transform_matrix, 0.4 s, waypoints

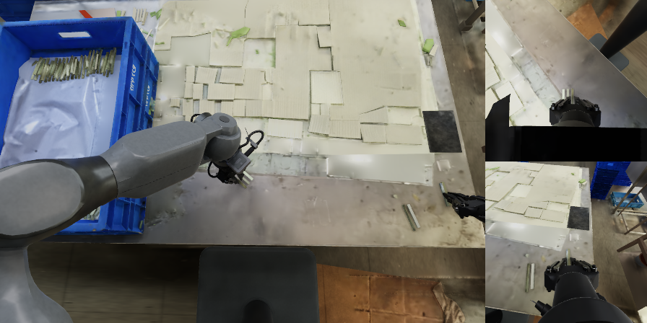R 448 -549 12, 49 7 -87, 15 -99 1, 14. L 487 59 12, -12 -13 -98, -75 66 0, 13. Camera 300 2 848, 28 5 -96, 2 -100 -5
right matrix: 0.856 0.154 0.494 0.448 0.136 -0.988 0.072 -0.549 0.499 0.005 -0.866 0.012; gripper: 0.014
left matrix: -0.653 -0.748 -0.120 0.487 -0.736 0.664 -0.130 0.059 0.177 0.004 -0.984 0.012; gripper: 0.013

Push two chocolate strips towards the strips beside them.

right matrix: 0.854 0.154 0.497 0.448 0.136 -0.988 0.073 -0.548 0.502 0.005 -0.865 0.016; gripper: 0.004
left matrix: -0.654 -0.747 -0.120 0.486 -0.736 0.665 -0.129 0.059 0.176 0.004 -0.984 0.016
